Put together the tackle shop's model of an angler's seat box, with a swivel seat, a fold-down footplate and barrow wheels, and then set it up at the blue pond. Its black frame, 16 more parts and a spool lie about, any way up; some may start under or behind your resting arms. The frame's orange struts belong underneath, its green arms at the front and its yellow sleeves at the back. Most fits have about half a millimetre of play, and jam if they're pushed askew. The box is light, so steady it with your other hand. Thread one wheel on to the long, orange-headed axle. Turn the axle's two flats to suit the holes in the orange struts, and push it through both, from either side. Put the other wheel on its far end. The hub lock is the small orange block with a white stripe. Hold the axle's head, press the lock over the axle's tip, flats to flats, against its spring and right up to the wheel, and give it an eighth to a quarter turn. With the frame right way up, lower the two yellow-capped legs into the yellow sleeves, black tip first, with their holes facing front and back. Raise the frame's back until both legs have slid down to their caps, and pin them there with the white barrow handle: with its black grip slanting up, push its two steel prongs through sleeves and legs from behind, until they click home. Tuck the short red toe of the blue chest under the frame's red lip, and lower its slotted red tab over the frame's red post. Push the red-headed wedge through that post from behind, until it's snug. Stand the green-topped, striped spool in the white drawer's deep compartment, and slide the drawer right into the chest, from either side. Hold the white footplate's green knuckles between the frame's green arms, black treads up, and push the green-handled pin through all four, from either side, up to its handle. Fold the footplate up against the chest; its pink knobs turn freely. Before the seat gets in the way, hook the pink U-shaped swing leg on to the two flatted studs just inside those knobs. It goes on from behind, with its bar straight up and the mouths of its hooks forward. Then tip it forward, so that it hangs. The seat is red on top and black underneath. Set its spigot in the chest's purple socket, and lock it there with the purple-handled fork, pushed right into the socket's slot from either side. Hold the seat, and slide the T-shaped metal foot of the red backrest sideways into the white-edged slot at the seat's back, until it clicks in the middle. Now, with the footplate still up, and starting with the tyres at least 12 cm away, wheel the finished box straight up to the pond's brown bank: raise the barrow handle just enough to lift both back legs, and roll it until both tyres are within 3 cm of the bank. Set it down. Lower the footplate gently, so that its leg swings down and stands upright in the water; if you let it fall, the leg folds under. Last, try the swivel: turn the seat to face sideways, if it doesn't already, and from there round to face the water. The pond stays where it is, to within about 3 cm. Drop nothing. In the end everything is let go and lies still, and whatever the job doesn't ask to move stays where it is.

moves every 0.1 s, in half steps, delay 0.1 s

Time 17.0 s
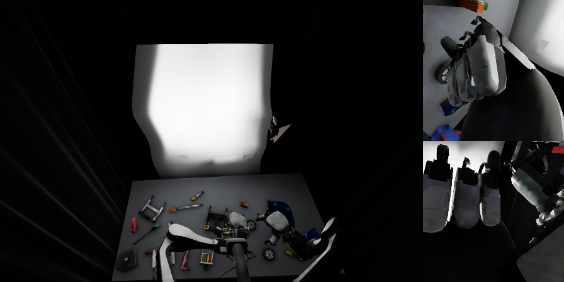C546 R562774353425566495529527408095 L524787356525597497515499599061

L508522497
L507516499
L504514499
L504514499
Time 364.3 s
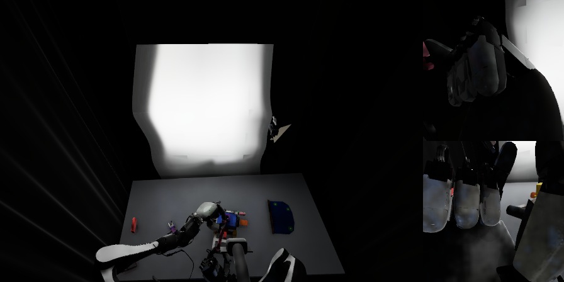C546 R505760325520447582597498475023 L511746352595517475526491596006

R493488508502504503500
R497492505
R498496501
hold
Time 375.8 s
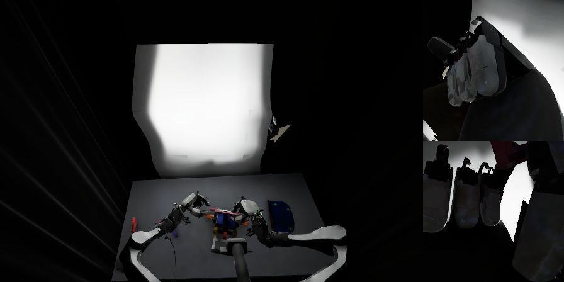C546 R525764370412545517482502402012 L490770383596475485517504599024

R501500504 L523504494
R501498504499498498492 L521504494
L519504495
L518504496
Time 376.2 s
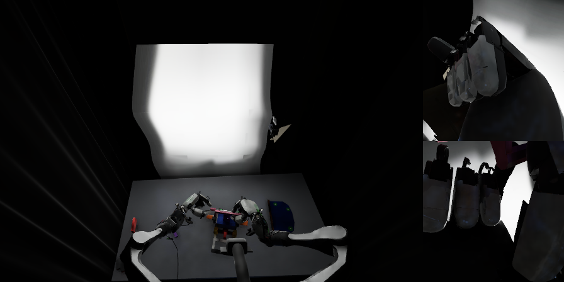C546 R524764370412546515484501401012 L493770383596475485516503599024

L519504495
L518502496
L510500497
L506500498
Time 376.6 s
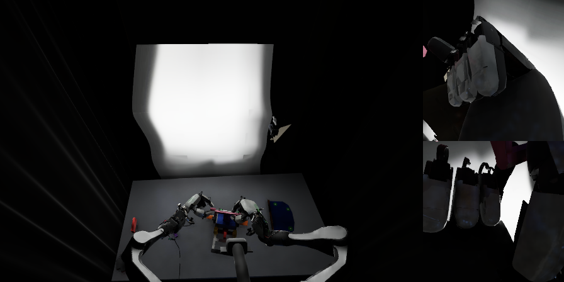C546 R524764370412546515484501401012 L495771382596475485516503599024

L503500498
L503502498
L503500498
hold
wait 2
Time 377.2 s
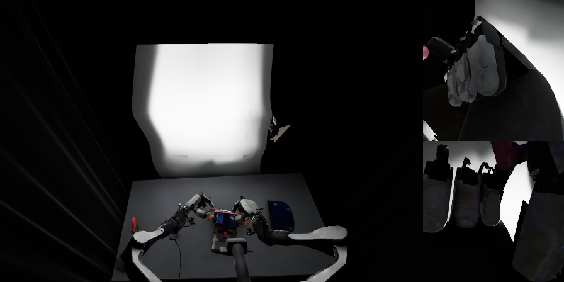C546 R524764370412546515484501401012 L496771382596475485517504599024

hold
L500500500498500501473
L500500500498500501473
L500500500500500500484
L500500500499500498488
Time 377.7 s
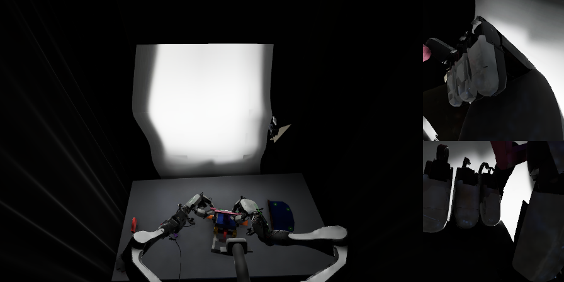C546 R524764370412546515484501401012 L496771382596475485517505598016

L500500500500500500488
L500500500500500500488
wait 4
R501502502498500501492
R503502500
R502500503500502503492
R501500504
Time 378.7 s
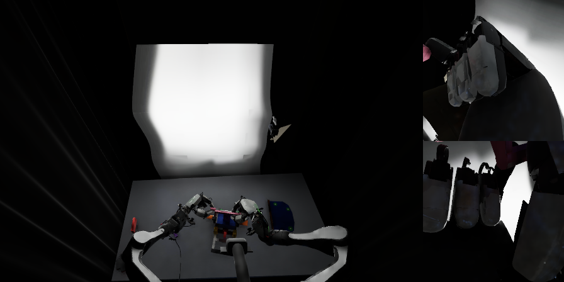C546 R525764370412546514484500401012 L496771382596475485517505598016

R502500506
R502500506
R500502503
R494502502
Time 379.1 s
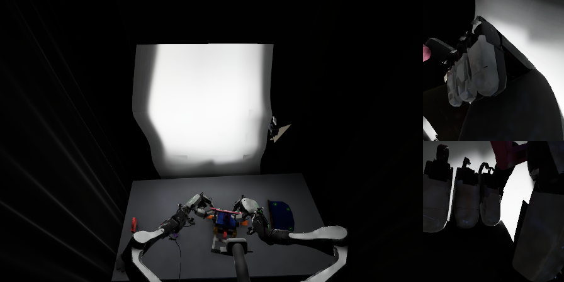C546 R525764372412545515483500401012 L496771382596475485517505598016

R495500504
R499500506
R499500506
R499500506
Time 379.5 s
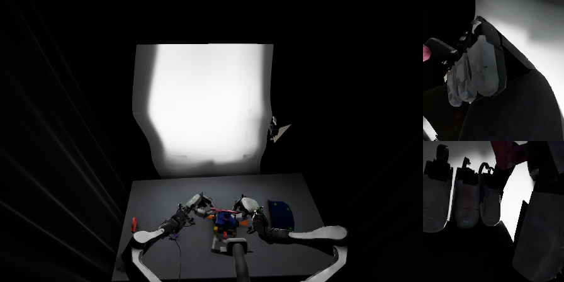C546 R525764373412545515483500401012 L496771382596475485517505598016

R498500507
R498502507
R498500504
hold
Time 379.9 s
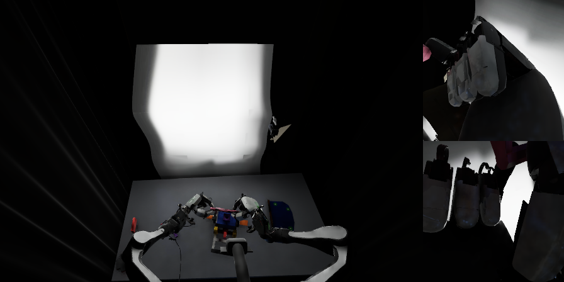C546 R525764374412545515483500401012 L496771382596475485516505599016

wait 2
R501500504
R503498508
R505500509496500501492
R503500510
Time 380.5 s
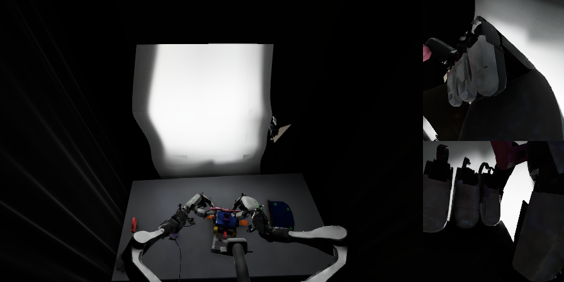C546 R526764374412545515483499401012 L496771382596475485516505599016

R501500507500498500492
R499500506507498499492
R501500507504498499492
R503502508498500501492
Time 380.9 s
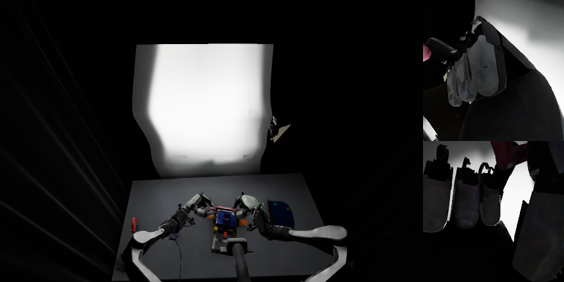C546 R526764376412545514484500401012 L496771382596475485516505599016

R501500507
R499500506
R501500504
hold
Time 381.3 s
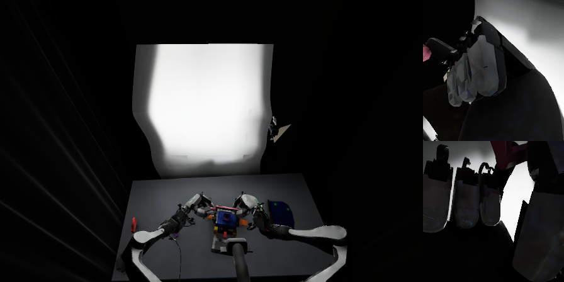C546 R526764377412545514484499401012 L496771382596475485516505599016

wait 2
R502498506493500501492
R503498508486500501492
R503498508480500503492
R502498509477500503492
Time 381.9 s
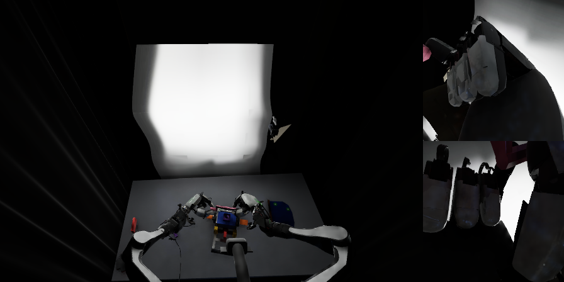C546 R526764377411545510484492402012 L496771382596475485516505599016

R502498509475500504492
R499498508477498506492
R499498508477498506492
R500498510477500506492
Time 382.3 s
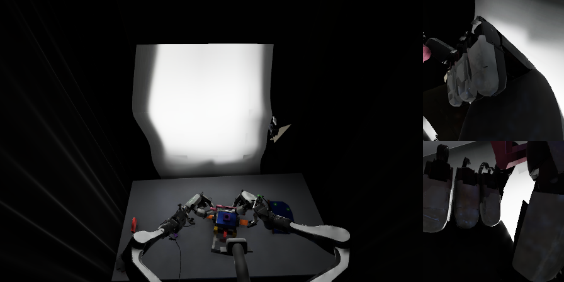C546 R526764378410543502485474405012 L496771382596475485517505599016

R500498510475500507492
R500500510474500505492
R499500511474500505492
R497500512473500508492
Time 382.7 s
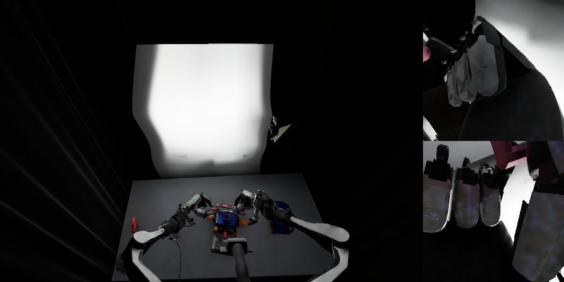C546 R527765379409541494486456411012 L496771382596475485517505598016

R497500512475502507492
R499500511477502506492
R496502508480504503492
R498502507491506502492
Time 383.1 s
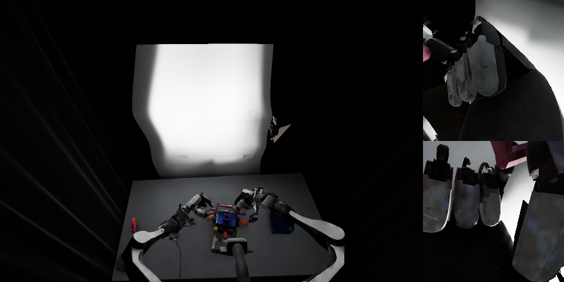C546 R527765380408536488487441420012 L496771382596475485517505599016

R498500504
hold
hold
hold
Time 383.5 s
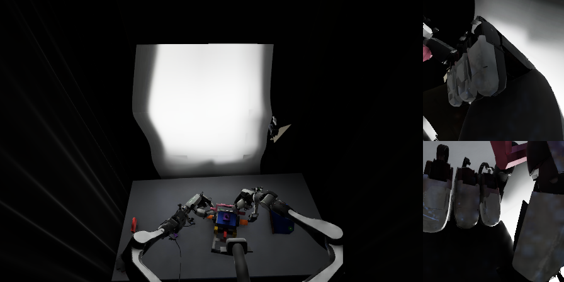C546 R527766381407536488486439422012 L496771382596475485516505599016

R499500498503498500515
R499502496503498500515
R498502501510498500516
R501504504516500498512
R501508504518498496510
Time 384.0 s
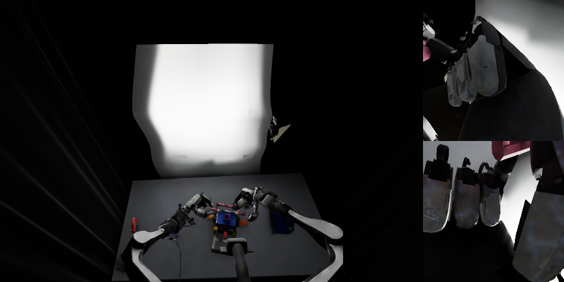C546 R527765383407536492485443419018 L496771382596475485517504598016

R497512500515494496507
R497514502515496496506
R498514507515498496505
R498516504513496494500
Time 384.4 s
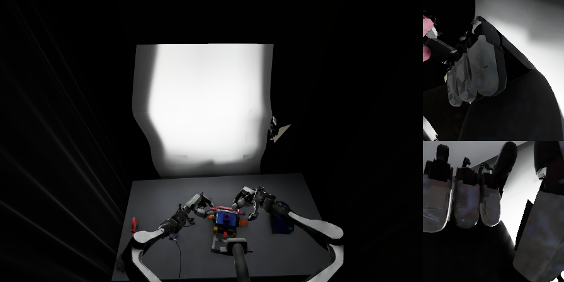C546 R528766386408539497483453413021 L496771382596475485517504598016

R497518502512494496500
R501518507513496494500
R503520513513498494500
R504516515513498494500
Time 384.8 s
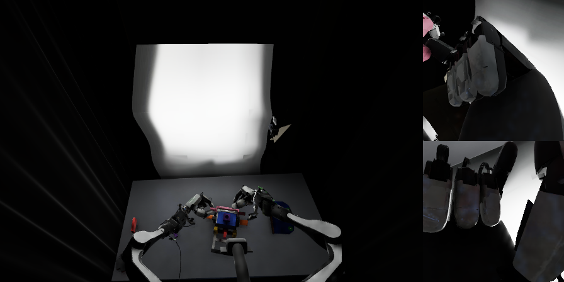C546 R528768389409541500483463409022 L496771382596475485517504598016

R500512513512498496500
R502508509508498497500
R501498514508498497500
R502488522509498498500
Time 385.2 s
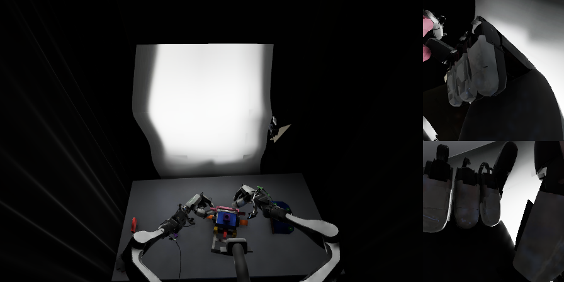C546 R529769391409542502483470406022 L496771382596475485517504598016

R501492517
R498496507
R496500498
R493500495
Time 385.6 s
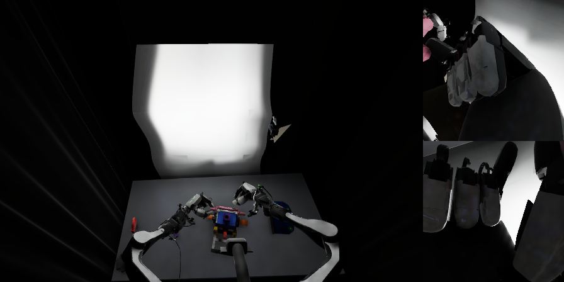C546 R530768395410543504483473405022 L496771382596475485517504598016

R495500497
R495500497
R498502497
hold
hold
